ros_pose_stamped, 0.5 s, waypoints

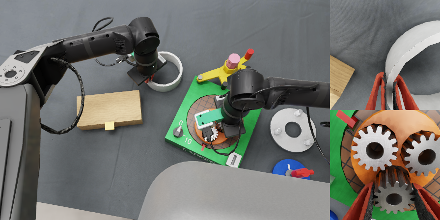R 376 -67 86, 1 -1 -100, 94 35 0, 42. L 496 169 39, 0 0 -100, 76 -65 0, 7. Camera 160 73 787, 31 4 -95, 13 -99 0
right_pose: {position: {x: 0.3757, y: -0.0665, z: 0.0861}, orientation: {x: 0.568, y: 0.823, z: -0.002, w: 0.004}}
right_gripper: {position: 0.0417}
left_pose: {position: {x: 0.4959, y: 0.1692, z: 0.0394}, orientation: {x: -0.907, y: -0.420, z: -0.001, w: 0.000}}
left_gripper: {position: 0.0067}

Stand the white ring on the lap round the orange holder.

right_pose: {position: {x: 0.3753, y: -0.0643, z: 0.0835}, orientation: {x: 0.563, y: 0.827, z: 0.001, w: 0.003}}
right_gripper: {position: 0.0275}
left_pose: {position: {x: 0.4938, y: 0.1690, z: 0.0491}, orientation: {x: -0.908, y: -0.420, z: 0.000, w: 0.000}}
left_gripper: {position: 0.0000}
